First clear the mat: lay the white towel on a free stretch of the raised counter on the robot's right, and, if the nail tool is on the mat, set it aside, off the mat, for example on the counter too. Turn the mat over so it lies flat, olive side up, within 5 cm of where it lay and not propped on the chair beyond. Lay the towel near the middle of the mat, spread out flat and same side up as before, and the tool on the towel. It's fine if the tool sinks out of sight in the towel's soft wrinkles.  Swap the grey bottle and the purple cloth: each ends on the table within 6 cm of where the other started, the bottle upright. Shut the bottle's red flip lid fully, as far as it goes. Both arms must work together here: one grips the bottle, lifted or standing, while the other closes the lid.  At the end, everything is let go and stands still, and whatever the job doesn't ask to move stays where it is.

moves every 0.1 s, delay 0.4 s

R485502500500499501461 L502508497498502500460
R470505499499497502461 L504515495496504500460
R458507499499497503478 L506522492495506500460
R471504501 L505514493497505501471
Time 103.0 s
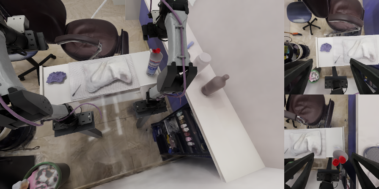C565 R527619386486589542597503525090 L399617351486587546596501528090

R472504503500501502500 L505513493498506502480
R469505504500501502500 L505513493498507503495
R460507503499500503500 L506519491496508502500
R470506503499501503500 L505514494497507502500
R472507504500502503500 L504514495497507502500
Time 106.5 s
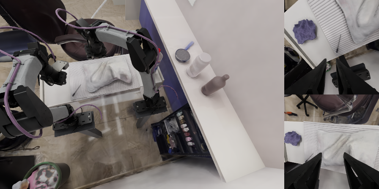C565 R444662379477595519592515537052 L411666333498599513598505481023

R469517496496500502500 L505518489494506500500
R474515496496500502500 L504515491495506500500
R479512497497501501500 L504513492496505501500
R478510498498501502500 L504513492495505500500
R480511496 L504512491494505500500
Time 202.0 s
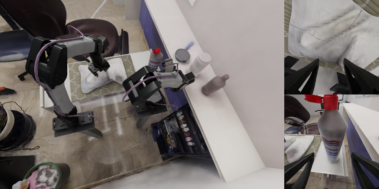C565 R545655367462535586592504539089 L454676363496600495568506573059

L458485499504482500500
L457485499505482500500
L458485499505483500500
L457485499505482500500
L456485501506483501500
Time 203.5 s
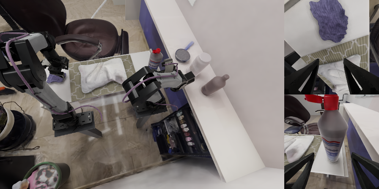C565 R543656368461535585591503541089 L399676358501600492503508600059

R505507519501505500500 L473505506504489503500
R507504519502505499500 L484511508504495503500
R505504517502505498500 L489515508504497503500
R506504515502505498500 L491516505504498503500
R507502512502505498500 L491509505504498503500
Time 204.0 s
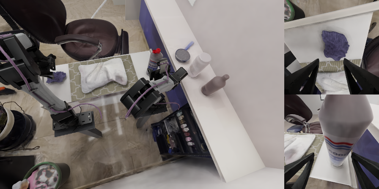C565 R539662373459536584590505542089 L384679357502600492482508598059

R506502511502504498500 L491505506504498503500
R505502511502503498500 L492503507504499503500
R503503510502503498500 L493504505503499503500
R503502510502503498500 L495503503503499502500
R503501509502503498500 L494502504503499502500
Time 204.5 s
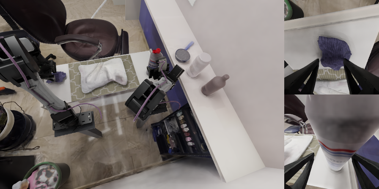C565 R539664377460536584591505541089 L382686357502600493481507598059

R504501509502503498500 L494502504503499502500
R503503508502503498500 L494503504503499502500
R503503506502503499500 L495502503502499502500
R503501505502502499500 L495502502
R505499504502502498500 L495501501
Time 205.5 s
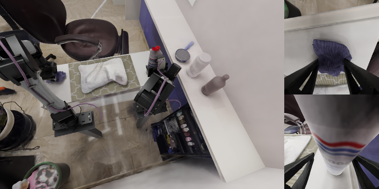C565 R538667381461536585591506540089 L382690358501600495481505598059

L498500499
hold
hold
hold
hold
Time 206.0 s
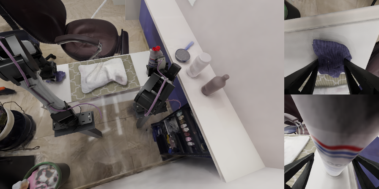C565 R539667381463535586592503539089 L381690359500600496480504598059

hold
R500498501501498502500
R500495502504497503500
R500492504506496503500
R500487505509495503500
R500487504508496502500
R500489502506497502500
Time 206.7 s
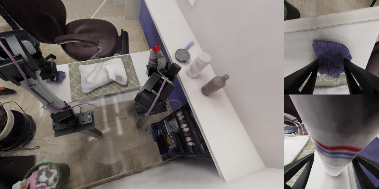C565 R538667382462535585592504539089 L381690359500600496480504598059

R499491500505497501500
R499494500503498501500
R499496499
R499498499
R499498499
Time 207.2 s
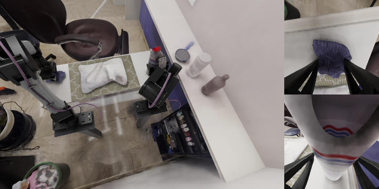C565 R539665383459529586591504542089 L381690359500600496480504598059

hold
hold
hold
hold
hold
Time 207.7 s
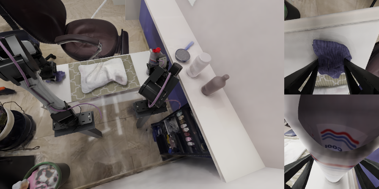C565 R538664383457527586590504543089 L381690359500600496480504598059

R501501500500500500460 L500500499500500500460
R501501500500500500460 L500500499500500500460
R501501500500500500460 L501500502501500499460
R501501500500500499460 L502500504502500499477
R501501500500500499460 L502499505502500499489
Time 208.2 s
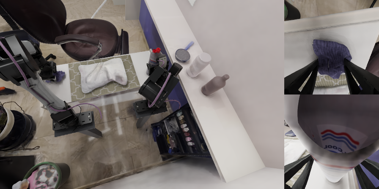C565 R538664383457527586590504544073 L381690358499600495480505598046

R501501500500500499460 L502499505
L502499506
L501499506
L501499506
L501498505
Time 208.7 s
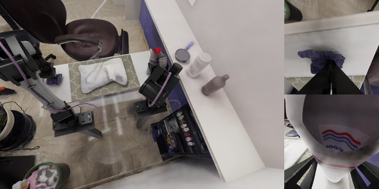C565 R538664383457527586590504544067 L380691357499600494479505598000

L500498505
L500498505
R501486501 L499498504
R502471501 L499498503
R507450504 L499479502
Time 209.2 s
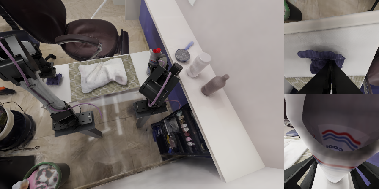C565 R538664383456526586589504544067 L381691357499600494479505598000

R511430509 L501460500
R515421511 L506443500
R513422509502497501490 L512432498
R509434508501496502490 L526441498501505500500
R506444509501495503490 L537457498501508499500
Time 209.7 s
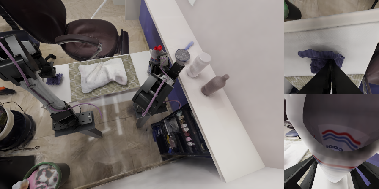C565 R541654384459529587591504541067 L381689359501600495479505598000

R505450511502494503490 L544471497501511498500
R501460507504494502490 L532481496500508499500
R500464507506499500490 L532486497501508500500
R498468506507504499490 L536489498502509500500
R501466509507509499490 L542490500503510500500
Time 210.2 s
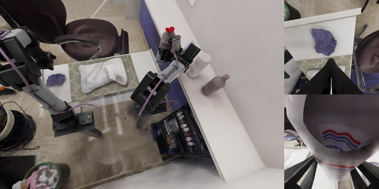C565 R550632390462532587592506538067 L389670362500600499486501599000

R502465509509508497490 L533490501504508500500
R504464512510510496490 L532489503504507500500
R507465514510512496490 L533490504505508501500
R509464516510515495490 L539490506506510501500
R508464513511512495490 L532490504505508501500
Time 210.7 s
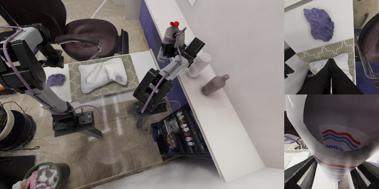C565 R552629392468534588595510531067 L405667364501600501501499600000

R510463514511513495490 L530490506506507501500
R512461515512515495490 L532490507506507501500
R513458518512516494490 L538489509507509501500
R511456515514513494490 L530489507506508501500
R514453517515515493490 L528488508507507500500
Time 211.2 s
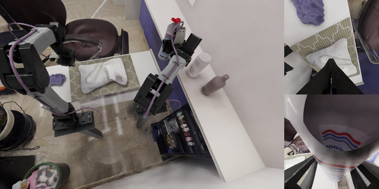C565 R555628395482537591598510516067 L419665367502600504513496599000

R516450519515516493490 L530486510508508500500
R517447522516517493490 L538485514509510500500
R515446520517514493490 L531485513508508500500
R517445520517515493490 L531486513508507500500
R517443521518517493490 L532490512507508500500
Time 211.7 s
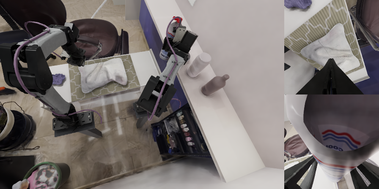C565 R558629399498542591600508499067 L432665369504600506525493597000

R518441524518518493490 L538491513507510500500
R518441520519516493490 L530493512506508501500
R522439520520518492490 L530494512506507501500
R525436520520520491490 L532494512507507501500
R528434523520523490490 L538493513507509501500
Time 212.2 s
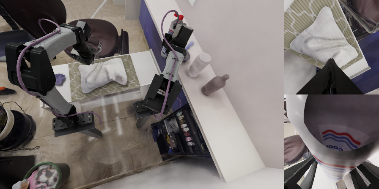C565 R560629404512546588599506484067 L448662372506599512538486591000

R527434519521520489490 L528494510506507501500
R527435513522517489490 L514494509506504501500
R525435509522514489490 L516494509506504501500
R524435509522512489490 L527494510506506501500
R523435509522512489490 L538495512507508501500
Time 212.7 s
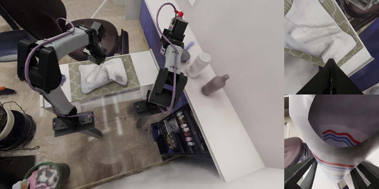C565 R561629409523549584596504472067 L464661374509599515550483585000

R522436508522511489490 L532495509506507501500
R520440508521510489490 L531496509506506501500
R510453507518505493490 L532495510507507501500
R500469506513500497490 L538495512508508501500
R495481504509497500490 L531496509507507501500
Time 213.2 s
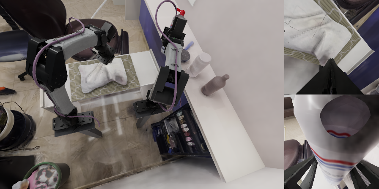C565 R565625410532544584593501464067 L475662375511598517558480579000

R493486503507496501490 L532496509507507500500
R493490503505496501490 L533496510507507500500
R494495503503497501490 L539495512507508500500
R495501502501497502490 L530495510507507501500
R497504501 L533496508507508501500
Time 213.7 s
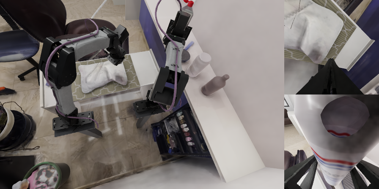C565 R569614411541531586591499458067 L489662376513597519566477572000

R498504500 L533496507507508501500
R498504500 L540496510507510501500
R500504500 L530497507506508501500
R500504499 L530498506506509502500
R501504499 L531498506506509502500
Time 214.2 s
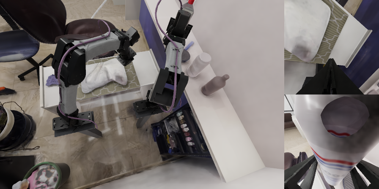C565 R568612412538527588592501460067 L503662378516596522571473565000

R500504499 L539497509507511502500
R501504499 L529498506506509502500
R500504500 L529501503506510502500
R500504500 L529504504506511503500
R500504500 L538506507507512502500
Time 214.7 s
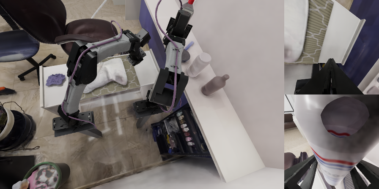C565 R568612412537527589592502461067 L519663381520595525577469555000

R500504500 L527505506506510502500
R500504500 L520516503504507503500
R500504500 L515524504504504503500
R500504500 L514523506504502502500
R500504500 L511525508504502501500
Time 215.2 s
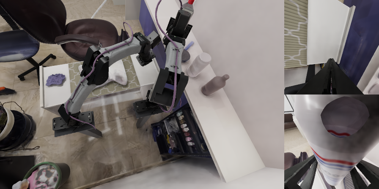C565 R568612412537527589592502461067 L534666382525593526583466544000

R500503500 L510520509505501500500
R500503500 L511515509506501499500
R500502500 L510515508505501499500
R500502500 L507517506504501500500
L504514505504501501500
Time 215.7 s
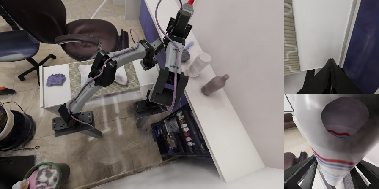C565 R568612412537528588592502460067 L537676381522595524585469542000

L502513504503500501500
L501511504504500501500
L501512504503500501500
L500513503503500501500
L501511504503500501500
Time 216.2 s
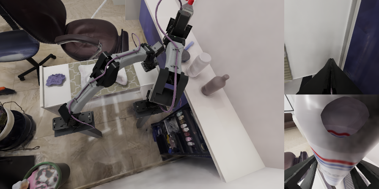C565 R568613412537528588592502460067 L540681382524594525585467541000

L501510503503501501500
L501506504503501501500
L501505503503500501500
L500505503503500501500
L500504503503500501500
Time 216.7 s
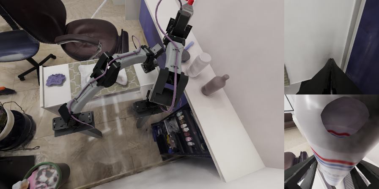C565 R568613412537528588592502460067 L540684382524594525585467541000

L500504503503501501500
L500504502503501501500
L500503502503501501500
hold
L501497502
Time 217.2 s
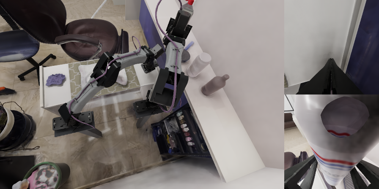C565 R568613412537528588592502460067 L540685382524594526585467541000

L500497502
L500497501
L499498500
L499497500
L500497500
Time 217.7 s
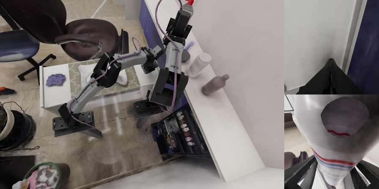C565 R568613412537528588592502460067 L540686383523593528585467540000

L500496501
L500496501
L500496501
L494475498500499500540
L488454497500500500540
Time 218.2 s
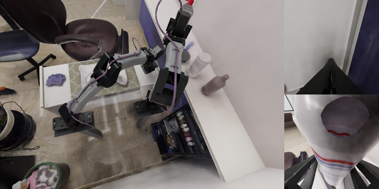C565 R568613412537528588592502460067 L540687383523593528586467540000

L476438495500498499540
L468424495501497498540
L458439496500493497540
L451463497497490499524
L448488495494488501508
L464500496495490500500
L467499495496490499500
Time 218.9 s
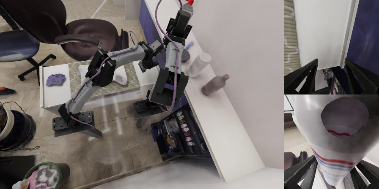C565 R568613412537528588592502460067 L533668380523593529585466541081

L467492497497490497500
L461487498498488496500
L469485501499489495500
L469487501499489495500
L469490498498489496500
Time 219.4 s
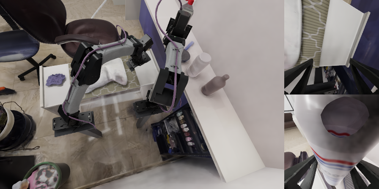C565 R568613412537528588592502460067 L515669378515596524582474552089

L461493495497488497500
L468492498498490497500
L468491498498489496500
L467492497498489496500
L460495494496488497500
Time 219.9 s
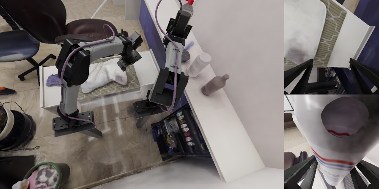C565 R568613412537528588592502460067 L500667377512596524574475562089

L468494496497490497500
L468494496497490497500
L466496492496490497500
L458497491496488497500
L467496493497490498500
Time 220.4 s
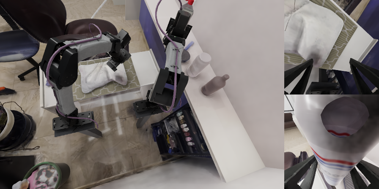C565 R568613412537528588592502460067 L484666377509597523565477572089

L468496493497490498500
L467497491496490498500
L459499488495488498500
L466498491496490498500
L467498489496490498500
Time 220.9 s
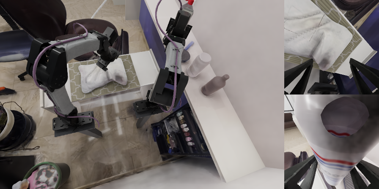C565 R568613412537528588592502460067 L470665376507597521556479580089

L466500488495489498500
L460501485494488498500
L467500489495490499500
L468500487495490499500
L467501486495490498500
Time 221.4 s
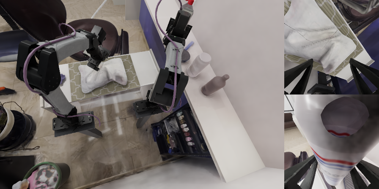C565 R568613412537528588592502460067 L456666374505598518545481587089

L461502483494489498500
L467501485495491499500
L470501485495492499500
L468502484494491499500
L462503483494489498500
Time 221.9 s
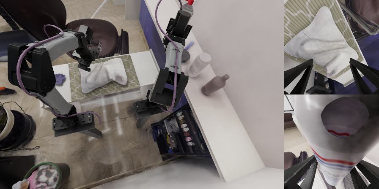C565 R568613412537528588592502460067 L440667372502599515530485594089

L468502484495491498500
L470502483495492498500
L470502484495492498500
L464503483494490498500
L470503485494491499500
